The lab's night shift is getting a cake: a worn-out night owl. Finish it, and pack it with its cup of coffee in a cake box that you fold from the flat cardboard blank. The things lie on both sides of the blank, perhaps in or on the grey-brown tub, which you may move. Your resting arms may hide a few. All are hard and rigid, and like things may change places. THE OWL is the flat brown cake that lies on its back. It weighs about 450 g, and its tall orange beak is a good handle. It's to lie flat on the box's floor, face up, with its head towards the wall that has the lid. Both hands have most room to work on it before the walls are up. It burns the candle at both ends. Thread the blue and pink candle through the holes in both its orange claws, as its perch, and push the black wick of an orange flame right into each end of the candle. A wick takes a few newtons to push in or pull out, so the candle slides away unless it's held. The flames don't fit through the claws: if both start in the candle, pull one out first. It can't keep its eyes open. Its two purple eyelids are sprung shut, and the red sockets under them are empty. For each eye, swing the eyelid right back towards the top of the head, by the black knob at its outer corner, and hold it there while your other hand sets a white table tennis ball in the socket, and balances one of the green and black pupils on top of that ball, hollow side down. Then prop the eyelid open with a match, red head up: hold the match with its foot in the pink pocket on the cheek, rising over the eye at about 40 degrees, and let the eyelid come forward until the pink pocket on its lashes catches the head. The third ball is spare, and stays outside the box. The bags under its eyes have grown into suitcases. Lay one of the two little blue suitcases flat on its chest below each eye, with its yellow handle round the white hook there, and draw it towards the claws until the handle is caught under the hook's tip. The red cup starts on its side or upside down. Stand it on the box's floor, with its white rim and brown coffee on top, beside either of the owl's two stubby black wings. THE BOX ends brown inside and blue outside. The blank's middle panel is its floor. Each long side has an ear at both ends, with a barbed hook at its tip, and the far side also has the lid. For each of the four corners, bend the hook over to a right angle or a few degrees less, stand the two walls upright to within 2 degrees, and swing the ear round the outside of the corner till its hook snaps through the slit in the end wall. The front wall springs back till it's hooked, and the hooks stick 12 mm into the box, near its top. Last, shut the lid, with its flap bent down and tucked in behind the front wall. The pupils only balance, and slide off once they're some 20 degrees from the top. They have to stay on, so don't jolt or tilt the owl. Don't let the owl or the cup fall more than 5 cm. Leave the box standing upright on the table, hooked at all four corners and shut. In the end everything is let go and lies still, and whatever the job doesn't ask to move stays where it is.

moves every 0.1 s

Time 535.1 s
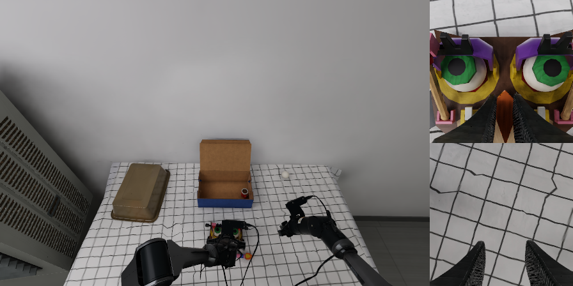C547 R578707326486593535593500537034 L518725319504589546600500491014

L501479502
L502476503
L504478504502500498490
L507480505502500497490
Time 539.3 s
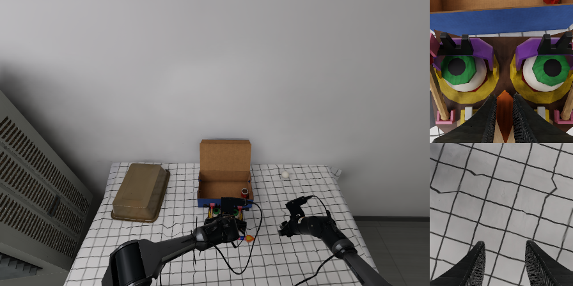C547 R578707326486593535593500537034 L516696329503589546600501492014

L504491531
L504494534501500499490
L505494535
L506494536
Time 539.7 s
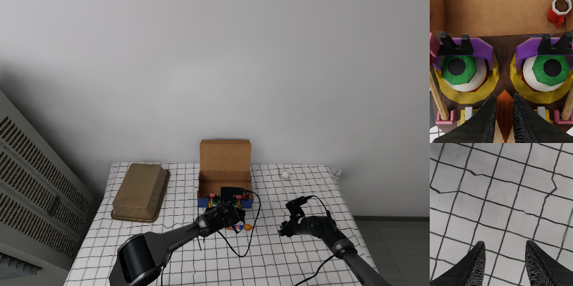C547 R578707326486593535593500537034 L516696339502589546600501493014

L506493536502500498490
L506493536502500498490
L506492536502500498490
L505492536502500498490
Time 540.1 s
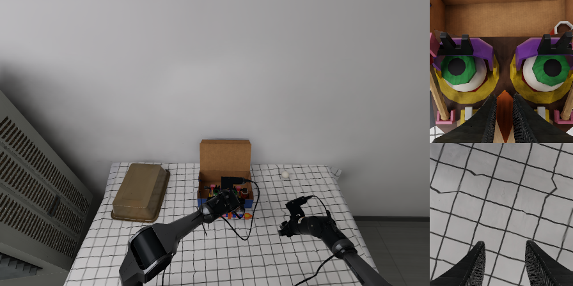C547 R578707326486593535593500537034 L517696350501589546600502494014

L504492536502500498490
L504492536502500498490
L504491536502500498490
L505491536502500497490
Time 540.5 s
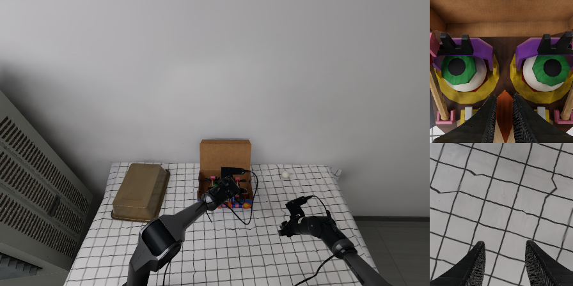C547 R578707326486593535593500537034 L517697361500589545600502496014

L505490534503500497490
L505490530503501497490
L505490525503501498490
L505489517503501498490
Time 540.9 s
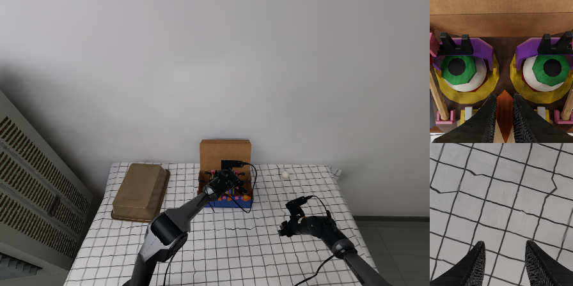C547 R578707326486593535593500537034 L517698370500589545600502497014

L505489515503501498490
L506488514503501497490
L506488514503501497490
L505488511503501497490
